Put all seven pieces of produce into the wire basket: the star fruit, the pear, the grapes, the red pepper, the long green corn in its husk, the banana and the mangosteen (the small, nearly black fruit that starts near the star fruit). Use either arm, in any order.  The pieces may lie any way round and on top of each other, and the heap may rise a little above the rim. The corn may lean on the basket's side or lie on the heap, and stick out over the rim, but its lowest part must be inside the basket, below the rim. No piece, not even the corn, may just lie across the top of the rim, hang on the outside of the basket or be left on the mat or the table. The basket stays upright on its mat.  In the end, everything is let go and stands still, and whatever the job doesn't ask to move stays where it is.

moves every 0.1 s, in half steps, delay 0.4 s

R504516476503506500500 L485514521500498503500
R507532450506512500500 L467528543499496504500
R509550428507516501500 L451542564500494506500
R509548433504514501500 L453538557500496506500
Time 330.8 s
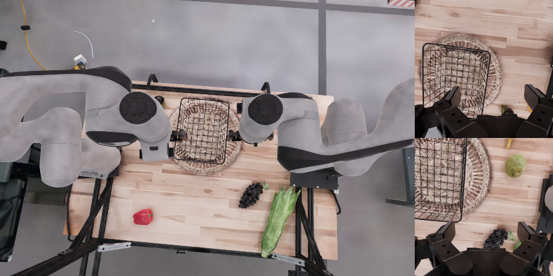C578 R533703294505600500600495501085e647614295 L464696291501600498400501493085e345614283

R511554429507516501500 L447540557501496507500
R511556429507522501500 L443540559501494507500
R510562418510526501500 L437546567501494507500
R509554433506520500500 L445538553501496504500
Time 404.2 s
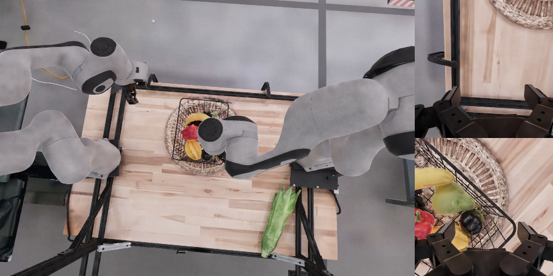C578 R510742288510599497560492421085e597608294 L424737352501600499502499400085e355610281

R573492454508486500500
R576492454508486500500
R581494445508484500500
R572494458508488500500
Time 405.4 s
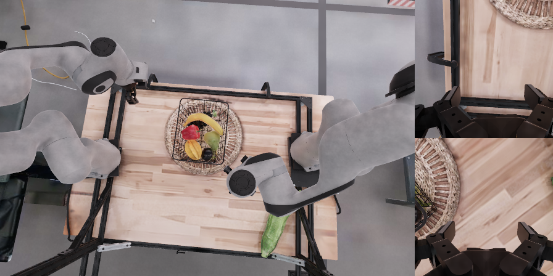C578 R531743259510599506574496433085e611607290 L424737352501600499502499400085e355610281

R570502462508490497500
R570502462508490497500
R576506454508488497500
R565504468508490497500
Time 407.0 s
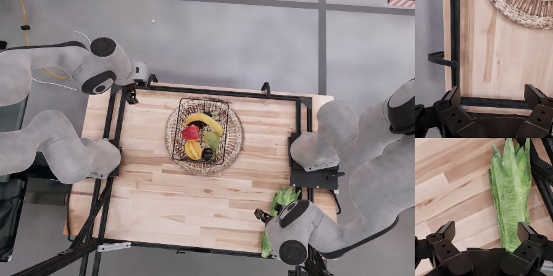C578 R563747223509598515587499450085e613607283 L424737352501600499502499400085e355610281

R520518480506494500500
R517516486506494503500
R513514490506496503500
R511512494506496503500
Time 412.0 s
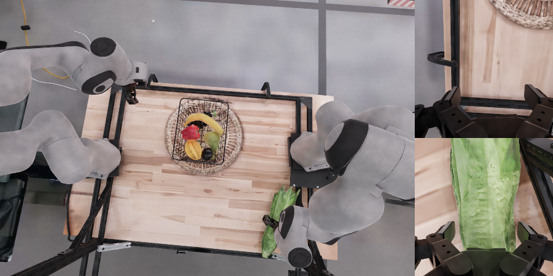C578 R575774217508598518590501456085e586616267 L424737352501600499502499400085e355610281

R503508500503500497460
R503506500501500499460
R503506500501500499460
R503506500
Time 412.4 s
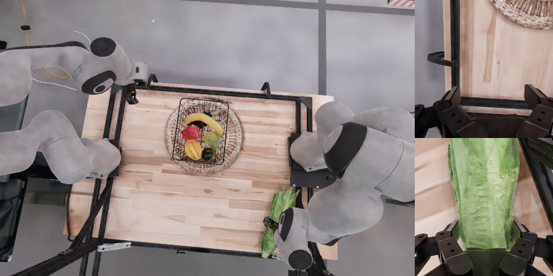C578 R575775215507598519590502456069e585617265 L424737352501600499502499400085e355610281

R503506500
R503506500
R503506500
R501474501
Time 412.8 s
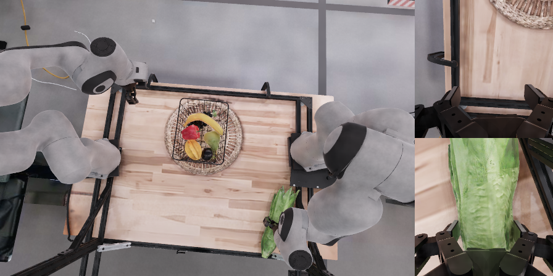C578 R575775215507598519590502456069e585617265 L424737352501600499502499400085e355610281

R500444503
R485410521
R468384544
R448382567503498500490
R443392584506500503490
R449410593506502503490
R457428592507502501490
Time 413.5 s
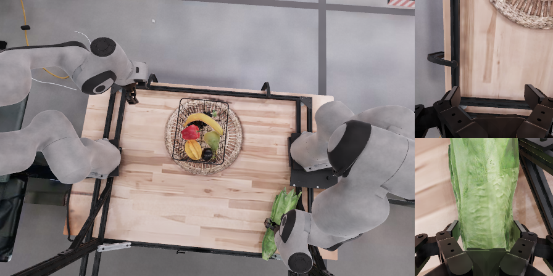C578 R575771214510598518589499455069e589615268 L424737352501600499502499400085e355610281

R459436594507504499490
R454440595507506496490
R450440597507508496490
R466452578504506496490
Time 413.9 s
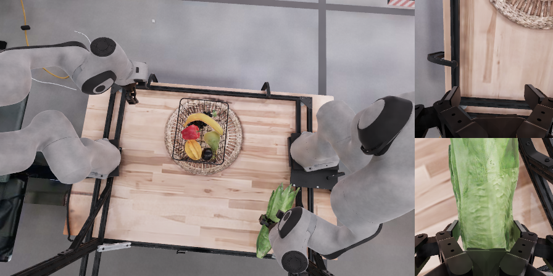C578 R567757220510598519588500453069e601609276 L424737352501600499502499400085e355610281

R467452577504506496490
R466452578506506494490
R460448584506508494490
R467454571504506496490
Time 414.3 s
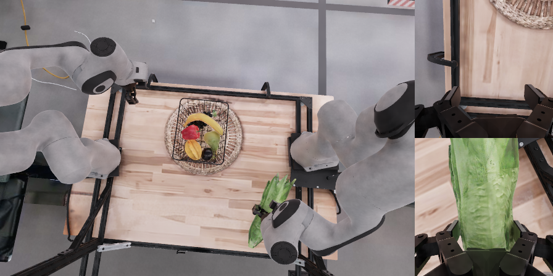C578 R558750230512597522586501449069e607608281 L424737352501600499502499400085e355610281

R463454573506506494490
R460454575508506494490
R453452583508508494490
R461458568506506494490
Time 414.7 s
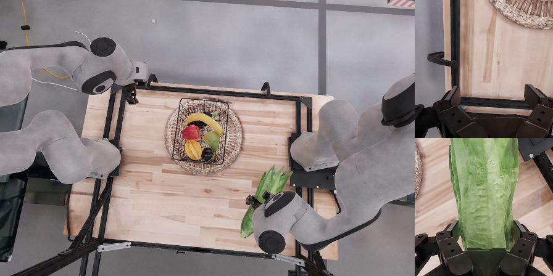C578 R552746239515596524583501444069e610607284 L424737352501600499502499400085e355610281

R461458571507506493490
R461458574507506493490
R456456580508508491490
R465464564506506491490
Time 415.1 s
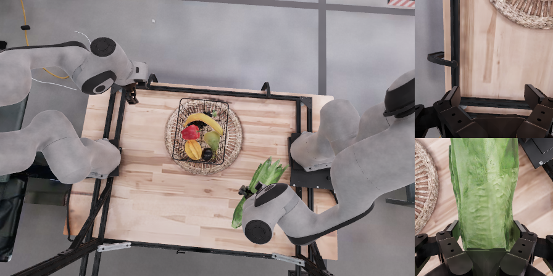C578 R545742248518595526580502439069e610607286 L424737352501600499502499400085e355610281

R463466567504506490490
R460468567506508489490
R454466575507508487490
R464472560506506489490
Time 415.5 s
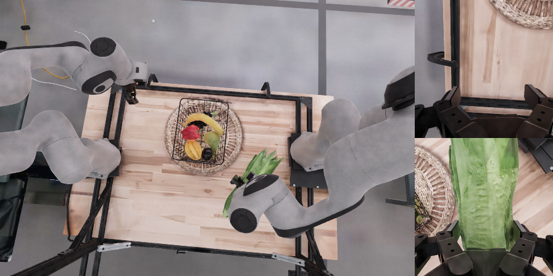C578 R538737257520594528576503435069e609607287 L424737352501600499502499400085e355610281

R460474561504506487490
R460474564504508487490
R453470571504508487490
R464474557503506489490
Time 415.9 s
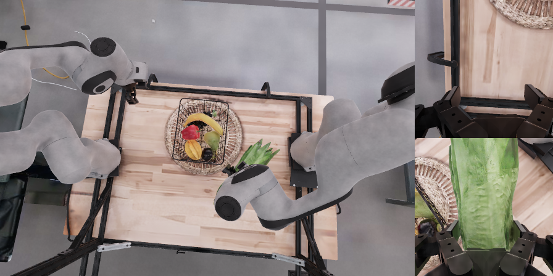C578 R530733266524592530572504430069e606607288 L424737352501600499502499400085e355610281

R461474560501506487490
R460474561503506486490
R453472568503508486490
R462476556501506487490
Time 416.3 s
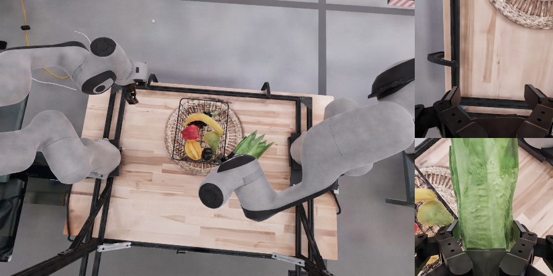C578 R523731275528591531568504426069e600608289 L424737352501600499502499400085e355610281

R461478557500506489490
R458478560501504487490
R451474567501506487490
R462476553498504487490
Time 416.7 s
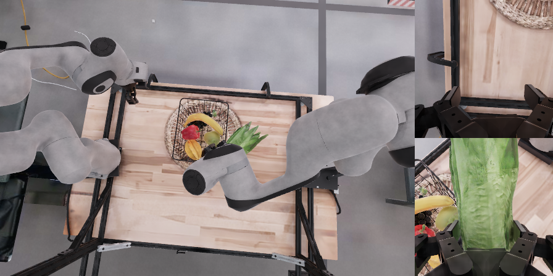C578 R516729284533589532563504423069e594609290 L424737352501600499502499400085e355610281

R462478550497504489490
R468480544497502489490
R471480541497500489490
R475480537497500489490
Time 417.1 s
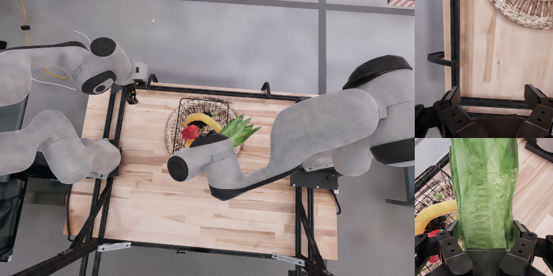C578 R509727292536588532560505420069e588610291 L424737352501600499502499400085e355610281

R481482531497500492490
R485482527497498492490
R490480521496498493490
R496480513494496492490
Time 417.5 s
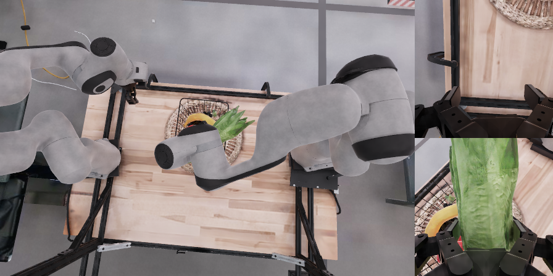C578 R502727300539586532557504418069e581613292 L424737352501600499502499400085e355610281

R497480511494496492490
R499480513494496492490
R497480514496498493490
R499480516494498494490
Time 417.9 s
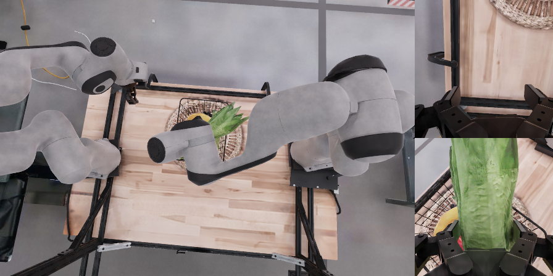C578 R499727304541586532555505417069e578614293 L424737352501600499502499400085e355610281

R502480513494498494490
R506480508494496494490
R509480503493496493490
R510480501493496493490
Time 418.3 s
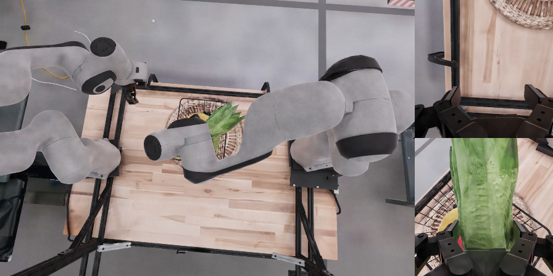C578 R497727306542585532555505416069e576615293 L424737352501600499502499400085e355610281

R511482500493496493490
R511482500494496494490
R510484498494496494490
R507486496494498497490
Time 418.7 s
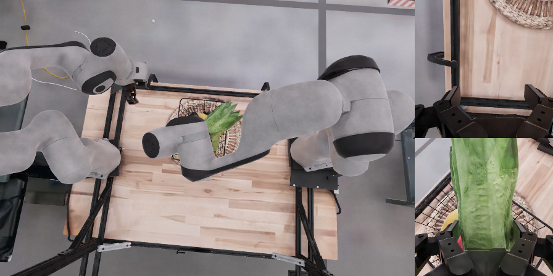C578 R496726307542585532554505416069e575616294 L424737352501600499502499400085e355610281

R507490493
R506494491
R506496494
R506498497
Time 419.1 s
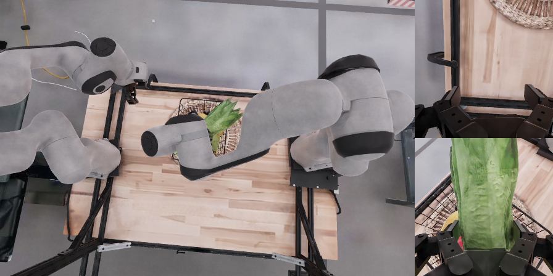C578 R496725308543584532556502417069e575616294 L424737352501600499502499400085e355610281

R504500499
R506500500
R506502500
R504502501
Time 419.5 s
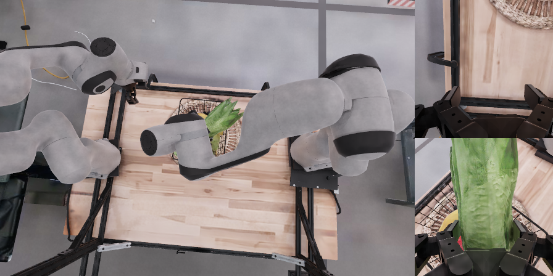C578 R497724307544585530556501417068e575616294 L424737352501600499502499400085e355610281

R504502501
hold
hold
hold
hold
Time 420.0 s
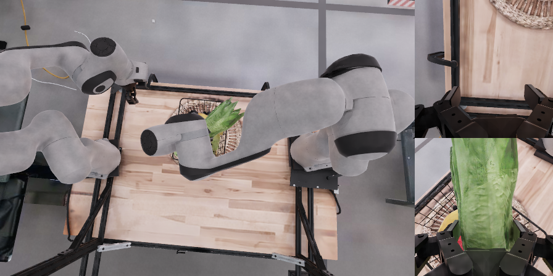C578 R497724307544585530556500417068e576615294 L424737352501600499502499400085e355610281

hold
hold
R497532500504512496490
R497562500508522489490
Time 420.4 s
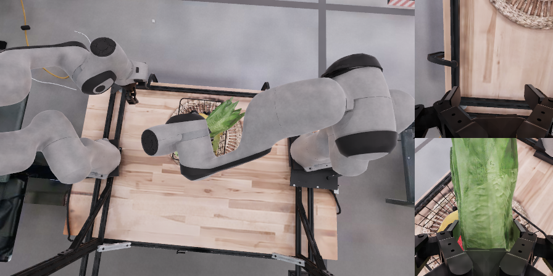C578 R498724307544585530556500417068e575615294 L424737352501600499502499400085e355610281

R497564500508524489490
R493584501507520487490
R486594500507516490490
R480598500507514493490
R476590499506510497490
R475578497504508499490
R473556499504506501490
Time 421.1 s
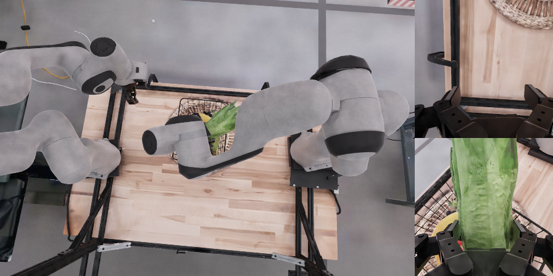C578 R500732307550582528549500413068e571618295 L424737352501600499502499400085e355610281

R473538499
R473522499503504503514
R476514499503502503513
R477512500503502503513
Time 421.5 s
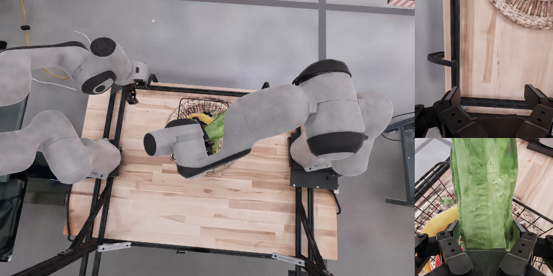C578 R500743307554580527546499411068e564622295 L424737352501600499502499400085e355610281

R479514499503502503507
R480514500
R482514499
R487512499
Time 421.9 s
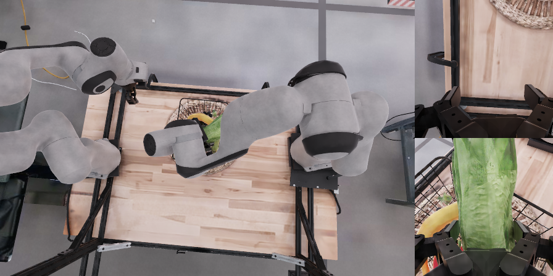C578 R500745307554580527546499411078e562624295 L424737352501600499502499400085e355610281

R491510497
R496504499
hold
R500496500
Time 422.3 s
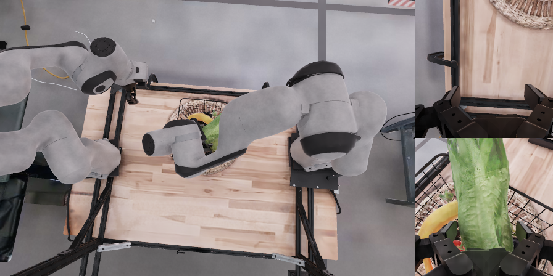C578 R498746307553580527545500411081e561625295 L424737352501600499502499400085e355610281

R501462501
R503430503
R507386501
R513348501
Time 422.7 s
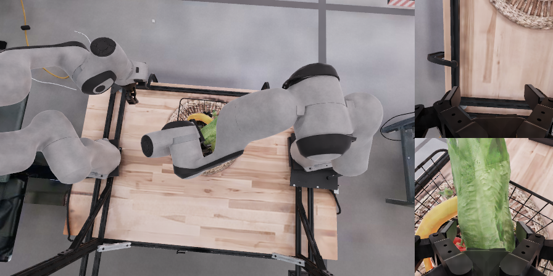C578 R497748307553580527545500411081e560626295 L424737352501600499502499400085e355610281

R517324500
R520318497
R521368496496498496500
R523420497496498496500
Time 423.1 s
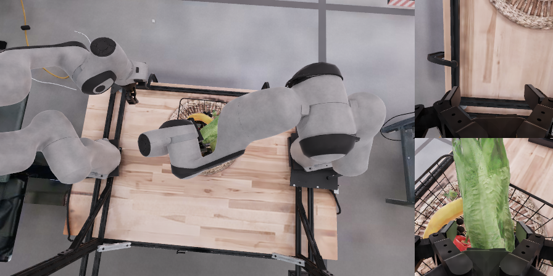C578 R495741307553580528544502410081e562624295 L424737352501600499502499400085e355610281

R521468498496498493500
R523494500494498492500
R521500501494498492500
R520498500494496492500
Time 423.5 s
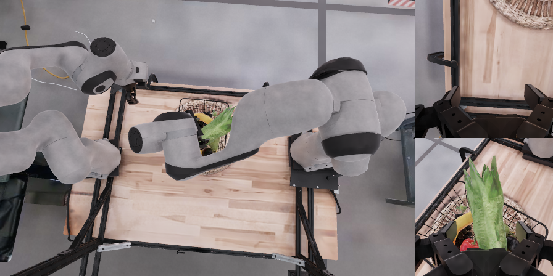C578 R495718307551581529544504410081e570618294 L424737352501600499502499400085e355610281

R517496500496498493500
R511496500
R507498499
R503498500
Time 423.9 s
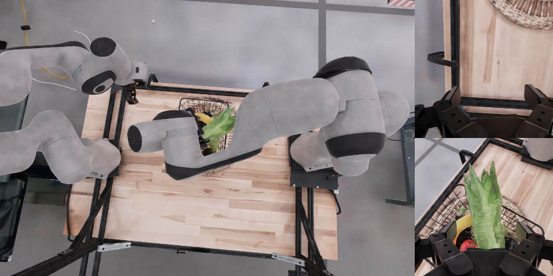C578 R496716307552581528544503410081e572617294 L424737352501600499502499400085e355610281

hold
hold
hold
hold
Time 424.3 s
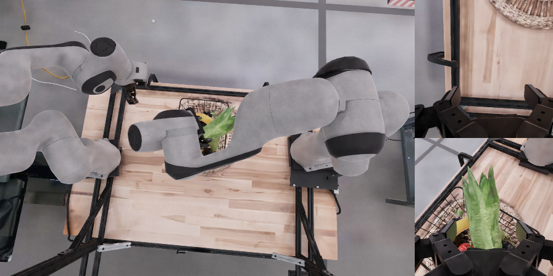C578 R497716307554580527544500410081e572617294 L424737352501600499502499400085e355610281

hold
hold
hold
hold
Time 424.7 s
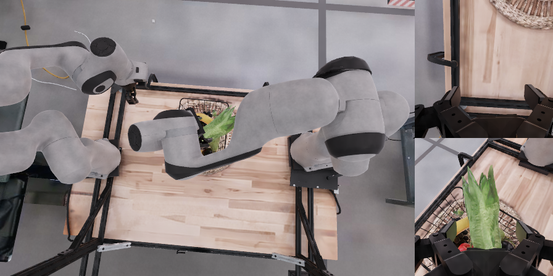C578 R497716307554580527545500410081e572617294 L424737352501600499502499400085e355610281

hold
hold
hold
hold
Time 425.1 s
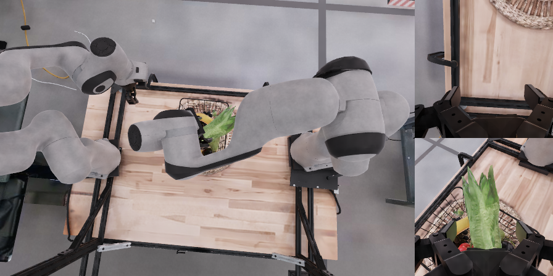C578 R497716307554580527545500410081e572617294 L424737352501600499502499400085e355610281

done
